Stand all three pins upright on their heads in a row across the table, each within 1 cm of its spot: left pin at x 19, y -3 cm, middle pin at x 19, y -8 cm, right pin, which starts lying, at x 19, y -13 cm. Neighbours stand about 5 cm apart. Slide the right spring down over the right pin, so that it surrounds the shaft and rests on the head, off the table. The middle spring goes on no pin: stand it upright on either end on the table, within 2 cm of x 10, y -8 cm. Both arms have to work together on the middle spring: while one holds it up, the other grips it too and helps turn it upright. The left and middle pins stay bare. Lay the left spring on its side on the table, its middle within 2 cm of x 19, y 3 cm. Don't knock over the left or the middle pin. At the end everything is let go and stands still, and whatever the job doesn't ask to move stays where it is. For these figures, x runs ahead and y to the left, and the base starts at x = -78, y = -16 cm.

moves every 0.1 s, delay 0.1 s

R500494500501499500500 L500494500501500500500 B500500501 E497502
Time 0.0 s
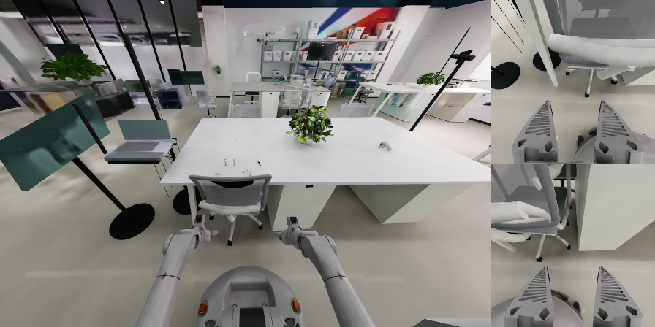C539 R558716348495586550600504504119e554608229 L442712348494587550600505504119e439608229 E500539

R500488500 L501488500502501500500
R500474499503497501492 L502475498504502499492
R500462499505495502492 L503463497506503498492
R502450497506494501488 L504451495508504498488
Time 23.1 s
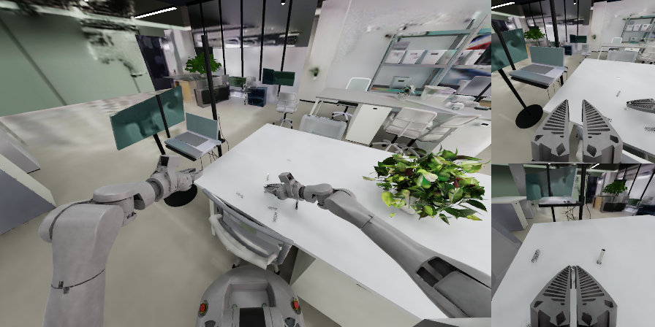C538 R535660391444556562575501567010e603599256 L451609371521548585597500476034e421603230 E500539

R499501499
R499501499
R499501499
R499495499
R499489499
R509485509499504500500
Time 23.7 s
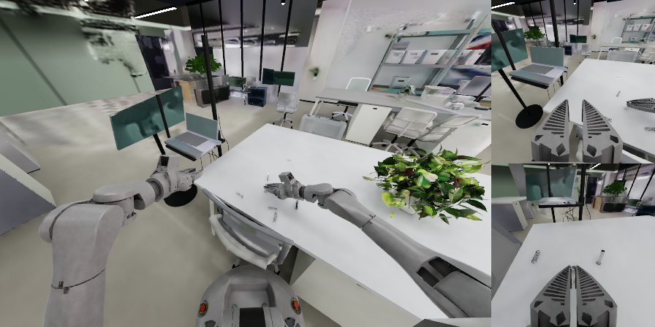C538 R535659391444555562575501567010e603599256 L451609371521548585597500476034e421603230 E500539

R519483519499508499500
R529487532499513500500
R535494540500516501500
R530505534500513501500
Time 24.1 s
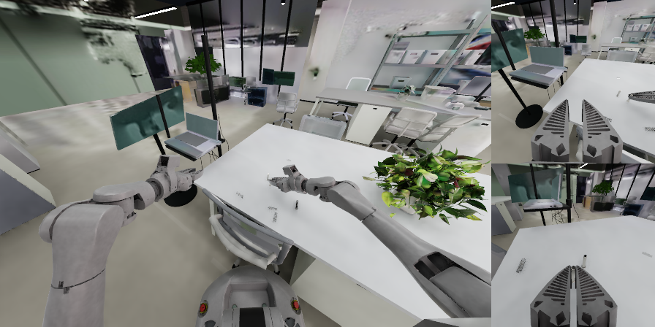C538 R545653401454556569583500555010e602599259 L451609371521548585597500476034e421603230 E500539

R521511525500510501500
R510512514500505501500
R501512505
R498509501
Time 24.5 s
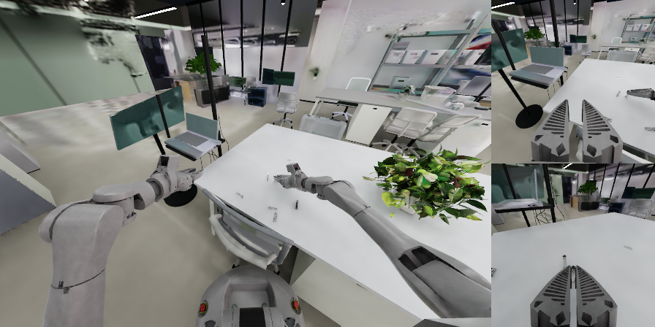C538 R553658410462556574589501545010e597600263 L451609371521548585597500476034e421603230 E500539

R498506500
R497504500
R497503500
R497502500
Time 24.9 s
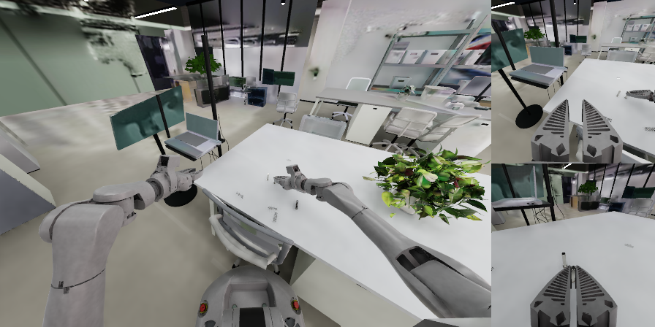C538 R553660410462556574589501545010e597601263 L451609371521548585597500476034e421603230 E500539

R497501500
R497500500500500500518
R497500500500500500518
R498500500500500500512
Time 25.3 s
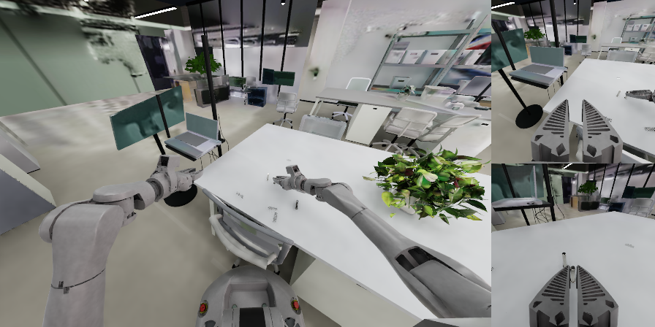C538 R553660410462555574589501545020e596601263 L451609371521548585597500476034e421603230 E500539

hold
hold
hold
R501496496
R503491492
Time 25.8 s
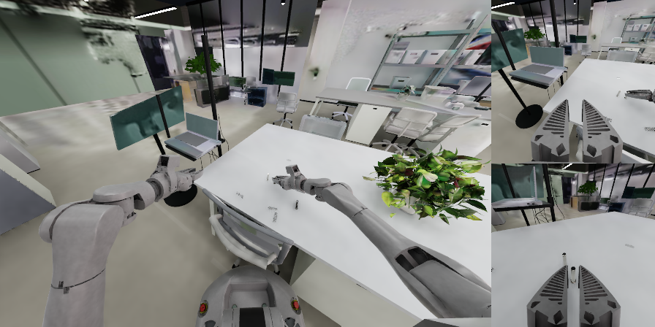C538 R552659410462555574589501545026e597601262 L451609371521548585597500476034e421603230 E500539

R504481481499499500500
R501475472499498500500
R477488466498493499500
R454504462497489498500
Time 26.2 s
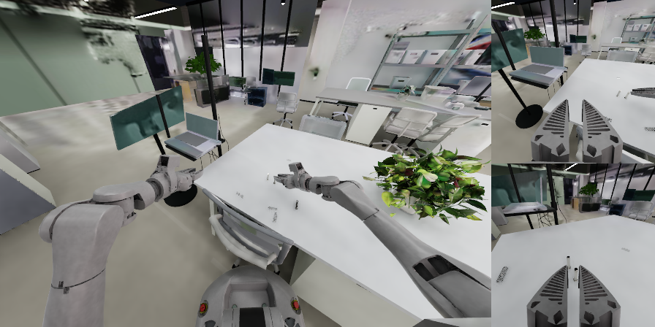C538 R551651403460555573588501548026e601600258 L451609371521548585597500476034e421603230 E500539

R443510463497488499500
R442511466498488499500
R442511468499488499505
R443508470499488500505
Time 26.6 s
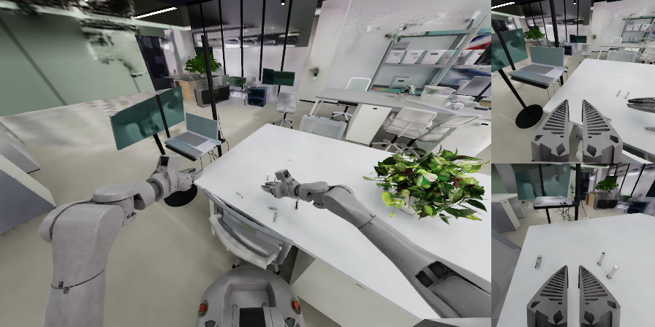C538 R529655388450558564579500562027e601601255 L451609371521548585597500476034e421603230 E500539

R452505476499489501500
R461504481500491500500
R473502488501494500500e490505499
R480499492501496501500e491505498
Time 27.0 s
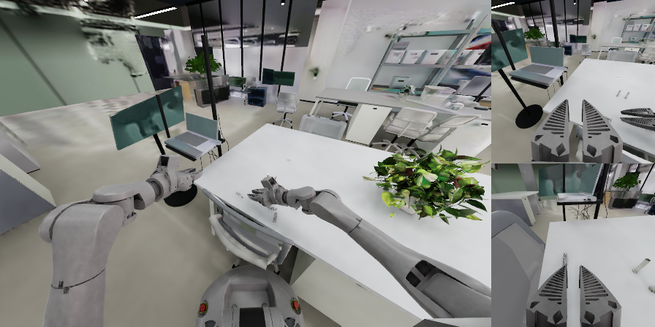C538 R511659378442559556569501572030e598602255 L451609371521548585597500476034e421603230 E500539

R487500494
R491501495
R494501496500499500500
R497502497
